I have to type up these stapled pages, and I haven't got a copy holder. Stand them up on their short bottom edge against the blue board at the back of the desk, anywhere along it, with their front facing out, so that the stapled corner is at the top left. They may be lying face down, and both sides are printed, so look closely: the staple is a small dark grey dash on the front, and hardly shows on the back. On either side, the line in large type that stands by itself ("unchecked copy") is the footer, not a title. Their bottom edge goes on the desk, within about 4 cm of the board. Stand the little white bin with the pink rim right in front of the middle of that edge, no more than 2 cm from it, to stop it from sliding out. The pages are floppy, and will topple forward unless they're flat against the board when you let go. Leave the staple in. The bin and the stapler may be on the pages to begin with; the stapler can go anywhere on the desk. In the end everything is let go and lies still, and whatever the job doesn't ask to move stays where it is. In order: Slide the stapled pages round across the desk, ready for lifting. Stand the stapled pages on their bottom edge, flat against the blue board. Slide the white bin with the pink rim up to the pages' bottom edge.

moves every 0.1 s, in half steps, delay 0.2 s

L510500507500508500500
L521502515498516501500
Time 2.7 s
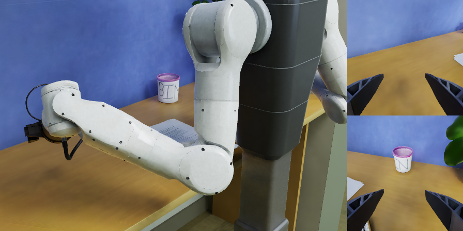C521 R543607618426557536545502589080e627595531 L425605495468557575592501539080e518597442

L542506529496536501500e485478450
L560508543496552501500e473468437
L569518542494558502500
L574516547494562502500
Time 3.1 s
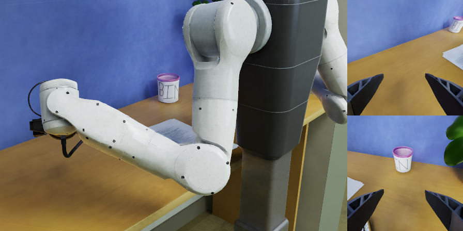C521 R543607618426557536545502589080e627595531 L433605501486558580599503515080e514594436

L573510551494562502500e440454453
L573510551494562502500
L576520546494562502500
L577516550494562502500e419444486
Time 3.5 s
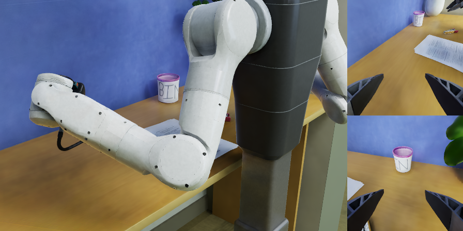C521 R543607618426557536545502589080e627595531 L449607512522561577595505469080e503586428

L578518552494562502500e411444501
L577522550495562504500
L578524554495562504500
L580522558495564504500e408454563
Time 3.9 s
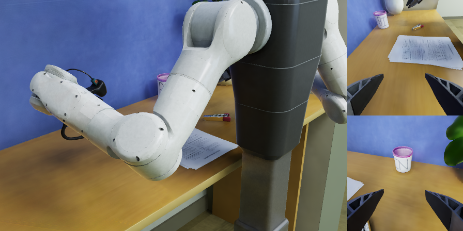C521 R543607618426557536545502589080e627595531 L463610521549563561575505434080e488577428

L580526558495564504500e409454581
L579530556495564504500
L582530559495564506500
L583532563495562506500
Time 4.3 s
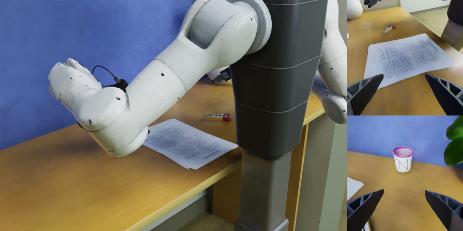C521 R543607618426557536545502589080e627595531 L481616532569565531537504407080e472570442

L578532560495560506500
L573532556495558506500e477452655
L549522540495542506500
L526516524497526505500
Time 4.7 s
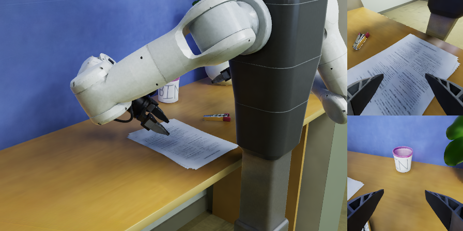C521 R543607618426557536545502589080e627595531 L499622544574567496493502400080e463564468

L510508512498510501500
L501502504
hold
hold
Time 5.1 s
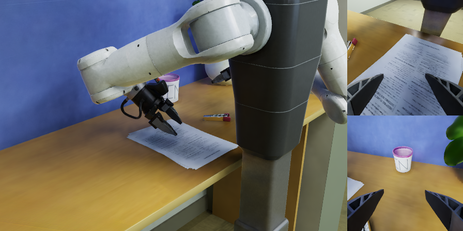C521 R543607618426557536545502589080e627595531 L505625549571568483477500403080e462560483

hold
L499520502500488500500
L497542505500476500500
L497540497498482501500
L503526495500494500500e493486498
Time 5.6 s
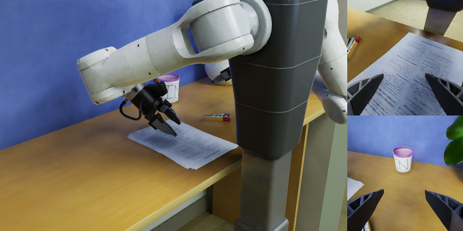C521 R543607618426557536545502589080e627595531 L504629550572568490486501401080e462560482

L502518499e492478509
L494516495
L498508499
L498504501
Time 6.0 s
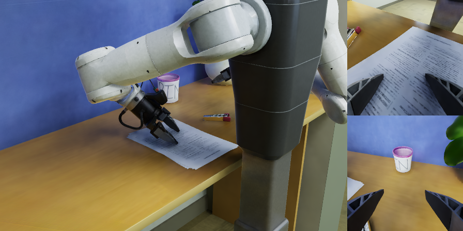C521 R543607618426557536545502589080e627595531 L504633550573568492489501401080e461560481

L498504501
L498504499
L498504499
L499504498
L499504498
L498504499
L498504499
L499504498
L499504498
L498504499
L498504499
L494504502498496501500
L489502505498492501500
L478502511500484500500
L470502513501478502500e490484486
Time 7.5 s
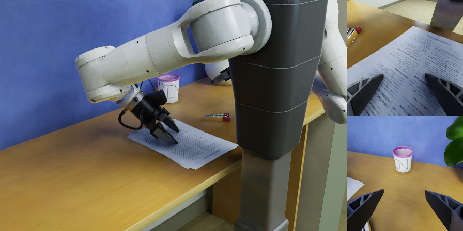C521 R543607618426557536545502589080e627595531 L504633550573568493491500400080e461559480

L462502513498474501500e489482483
L454504514499472502500
L446504514501464502500
L441502513500462500500
